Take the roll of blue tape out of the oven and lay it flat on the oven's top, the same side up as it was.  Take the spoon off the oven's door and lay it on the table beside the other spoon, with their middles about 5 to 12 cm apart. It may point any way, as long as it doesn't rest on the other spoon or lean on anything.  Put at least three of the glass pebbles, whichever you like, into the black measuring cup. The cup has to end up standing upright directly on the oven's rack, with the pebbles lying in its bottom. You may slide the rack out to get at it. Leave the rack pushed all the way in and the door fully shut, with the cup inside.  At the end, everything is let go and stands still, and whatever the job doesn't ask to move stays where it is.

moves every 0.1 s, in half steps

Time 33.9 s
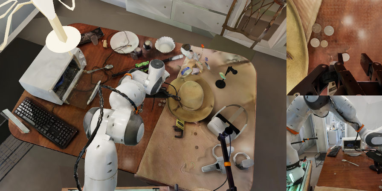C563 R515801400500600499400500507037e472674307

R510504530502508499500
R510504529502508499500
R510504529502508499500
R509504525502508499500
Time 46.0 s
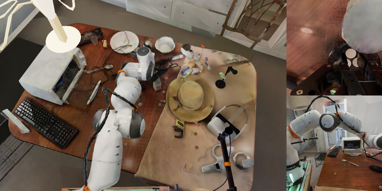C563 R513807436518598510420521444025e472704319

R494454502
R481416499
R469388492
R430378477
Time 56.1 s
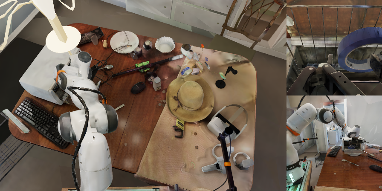C563 R382790426454588515465498406067e447684314

R492536531505504503500
R494522531505502503500
R493512529505502503500
R493508527507502502500
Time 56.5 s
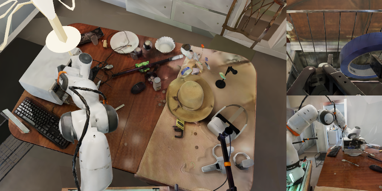C563 R381793426454588516464498407067e446687315

R492506525505502503500
R492506523505502503460
R492508523505502503460
R493508520505502503460
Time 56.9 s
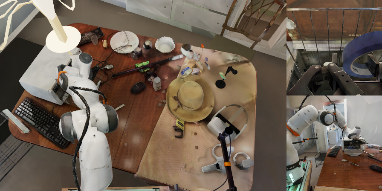C563 R381794428454587517464499407049e446688315

R493508514504500501460
R496504507502500501460
R497500503501498502466
R500496500500498500476
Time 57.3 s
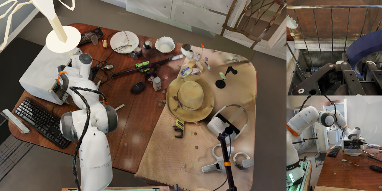C563 R380795430454587518463500407020e446690316

R501496498500498500481
R501496498500498500481
R501496496500498500481
R501496496
R501496496
R501496496
R501496496
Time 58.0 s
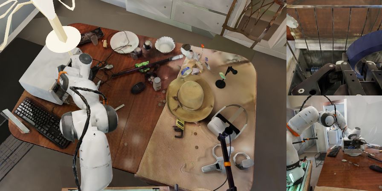C563 R380795430454587518464500407020e446691316

R501496496
R501496498
R501496498
R503496497
R503496497
R501496498
R501498496
R501498496
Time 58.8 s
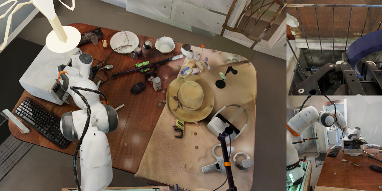C563 R380794430453587518464500407020e446690316

R501500496
R501500496
hold
hold
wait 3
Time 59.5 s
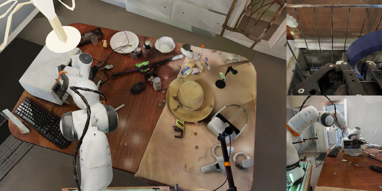C563 R380794429453587518464500407020e446690316

hold
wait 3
R504484501
R506468498
R543450484
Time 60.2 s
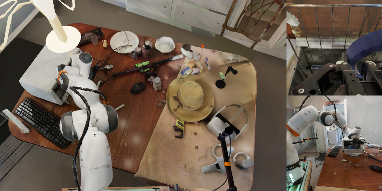C563 R381792430454587518464501407020e447688315

R578436467
R595408444
R594382426
R557354419
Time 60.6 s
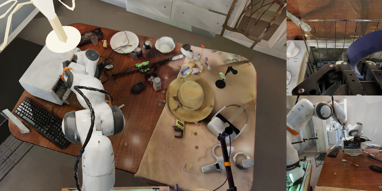C563 R394779425454587519464501407020e453676309

R522336418
R465342439
R424356462
R382408500497504503490
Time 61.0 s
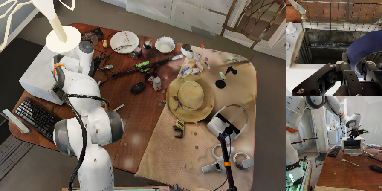C563 R391756417454587518466501406020e454662299

R354456534497506503490
R337494563497506503490
R330514586499506502490
R343530595499506502490
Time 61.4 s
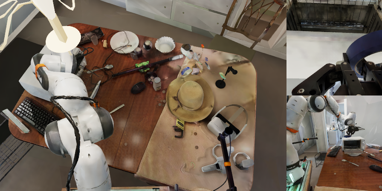C563 R368750419454587517467501406020e445666301

R358540597499508502490
R402550584499508502490
R439556568501508502490
R471550553501506502490
